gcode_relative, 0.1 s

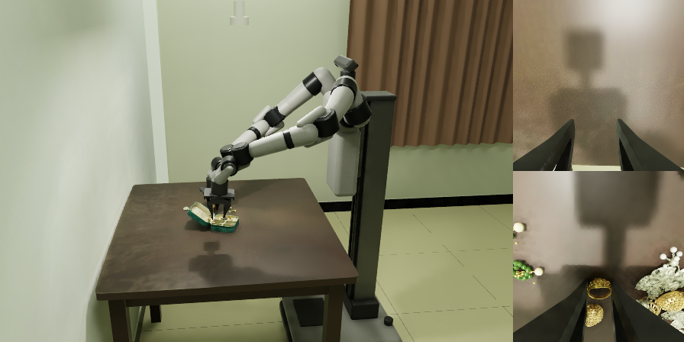R 526 0 12, 0 -2 -100, 95 32 0, 19. L 513 338 134, 7 -3 -100, -100 3 -7, 34. Camera 531 1799 831, -10 -93 -34, -99 10 0

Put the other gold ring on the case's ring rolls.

T1 G91 G1 X0.3 Y0.0 Z2.8 A-0.2 B-0.1 C0.0 S13.2
T2 G91 G1 X0.0 Y0.0 Z0.0 A0.0 B0.0 C0.0 S35.1
